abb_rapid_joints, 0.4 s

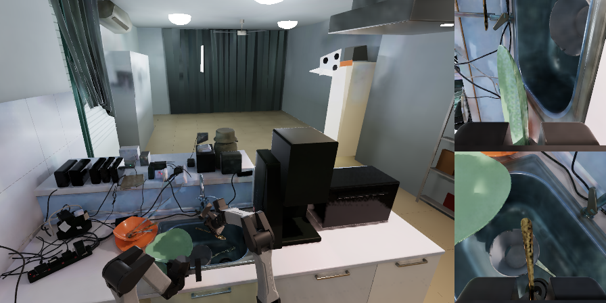R joints 18 109 82 -22 -16 -35, 453 -82 108, 52 45 -73, 79 -57 22, 5. L joints -43 89 20 41 -41 72, 322 143 88, 94 2 -35, -35 1 -94, 4. Camera -540 9 992, 91 -15 -38, -16 -99 0
T_ROB_R: MoveAbsJ [17.9,108.6,81.9,-22.3,-15.6,-35.3], vmax, fine, tool0;
T_ROB_R: g_MoveTo 4.8;
T_ROB_L: MoveAbsJ [-43.2,88.5,19.9,41.3,-41.1,72.1], vmax, fine, tool0;
T_ROB_L: g_MoveTo 3.5;

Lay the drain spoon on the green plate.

T_ROB_R: MoveAbsJ [23.7,108.2,96.4,-41.2,-13.5,-28.6], vmax, fine, tool0;
T_ROB_R: g_MoveTo 0.0;
T_ROB_L: g_MoveTo 0.0;
